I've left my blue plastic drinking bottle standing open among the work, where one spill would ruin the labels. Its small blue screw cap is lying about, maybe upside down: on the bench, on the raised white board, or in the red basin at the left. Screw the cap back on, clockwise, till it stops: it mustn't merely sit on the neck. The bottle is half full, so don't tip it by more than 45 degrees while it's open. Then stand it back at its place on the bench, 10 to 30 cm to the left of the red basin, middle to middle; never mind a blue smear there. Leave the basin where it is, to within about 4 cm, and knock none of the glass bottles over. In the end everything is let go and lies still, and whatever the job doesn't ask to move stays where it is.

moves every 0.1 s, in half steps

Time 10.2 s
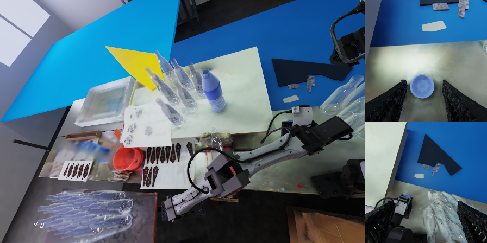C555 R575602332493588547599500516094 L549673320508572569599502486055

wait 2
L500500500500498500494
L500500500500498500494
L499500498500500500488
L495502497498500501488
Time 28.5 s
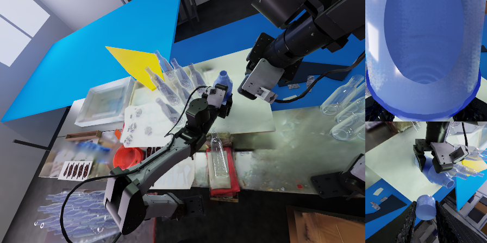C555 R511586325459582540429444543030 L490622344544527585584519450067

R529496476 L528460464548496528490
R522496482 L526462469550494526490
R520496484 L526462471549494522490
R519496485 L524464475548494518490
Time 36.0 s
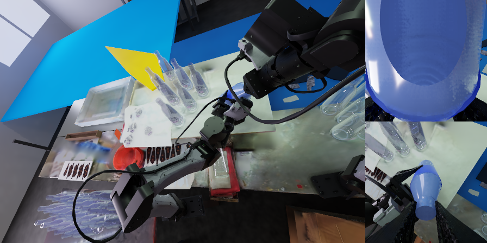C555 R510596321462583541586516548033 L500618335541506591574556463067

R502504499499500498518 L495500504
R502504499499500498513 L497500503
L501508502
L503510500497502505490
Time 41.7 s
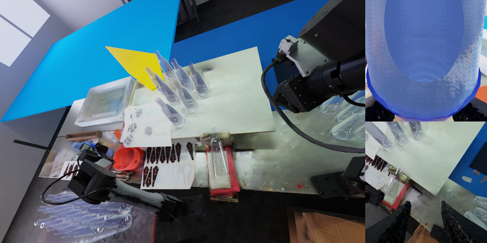C555 R526592306462583540586516548048 L287645312415526546547500588067

L505524496
L506514498
L504504502
L503504500
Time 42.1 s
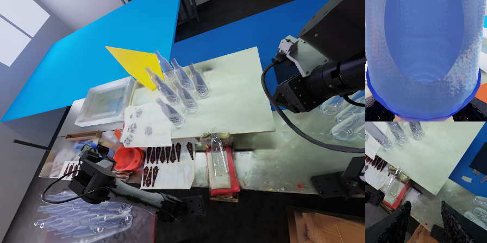C555 R526592306462583540586516548048 L287647312415526546547500588067

L503504500
L503504500
L502504499
L502504499
L500504500
L500504500
L500504500
L500504500
L500504500
L500504500
L502504499
L502504499
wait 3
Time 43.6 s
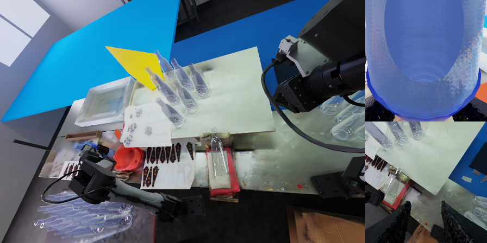C555 R526592306462583540586516548048 L287647312415526546548500588067

L500504500500498497527
L500504500500500497527
L502504499500500497524
L502510499
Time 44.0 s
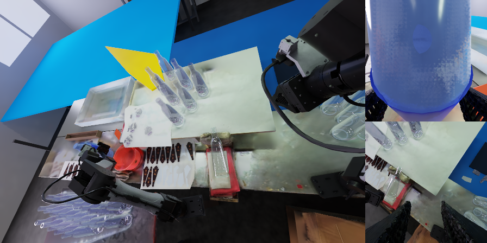C555 R526592306462583540586516548048 L287646312415524547548500588092

L502510499
L502510499
L509498495
L515486493
L527468486
L539448478
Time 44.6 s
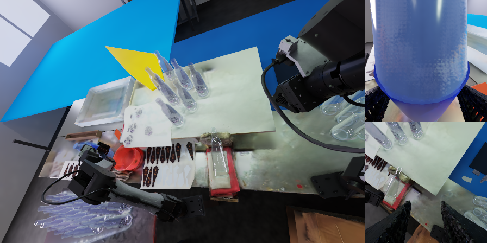C555 R526592306462583540586516548048 L288645311415526546548500588093

L553432473
L557430469
L563446467
L563462467498498494500
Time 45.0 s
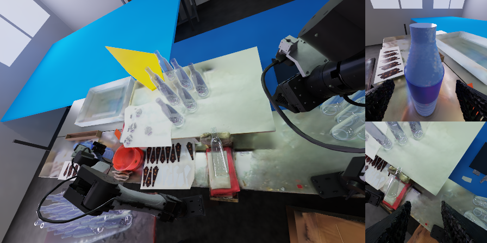C555 R526592306462583541586516548048 L296632307415523547548500588093

L554480471497498493500
L544490477497498493500
L527500486497498493500
L518510490497498493500
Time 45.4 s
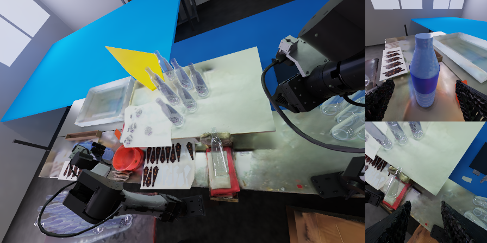C555 R526592306462583541586516548048 L301628304415523547548500588093

L512514493497498493500
L512512493497498493500
L512510493498498494500
L512508493
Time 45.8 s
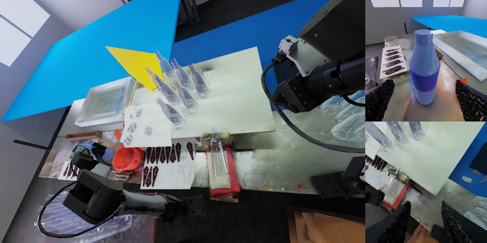C555 R526592306462583541586516548048 L302630304415525547548500588093

L509504495
L506500498
hold
hold
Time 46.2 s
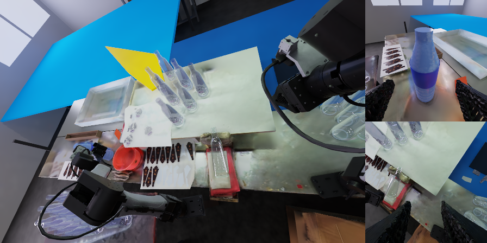C555 R526592306462583541586516548048 L303630303415526546548500588093

hold
hold
hold
hold
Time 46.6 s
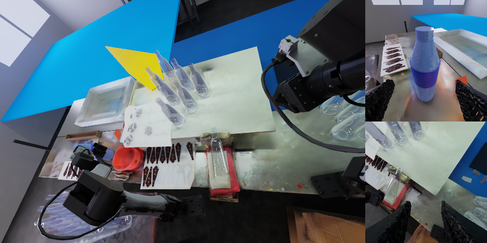C555 R526592306462583541586516548048 L303630303415526546548500588093

hold
hold
hold
hold
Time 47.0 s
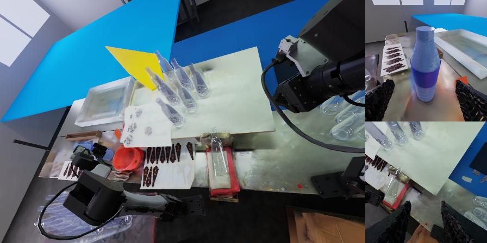C555 R526592306462583541586516548048 L303630303415526546547500588093

hold
hold
hold
hold
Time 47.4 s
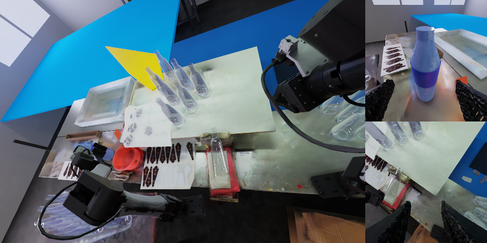C555 R526592306462583541586516548048 L303630303415526546547500588093

hold
hold
hold
hold
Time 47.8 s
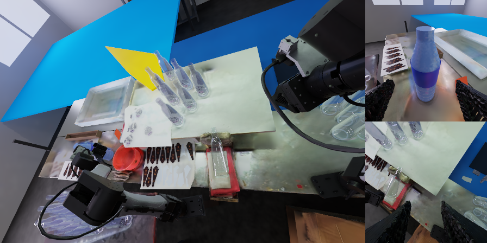C555 R526592306462583541586516548048 L303630303415526546547500588093

done
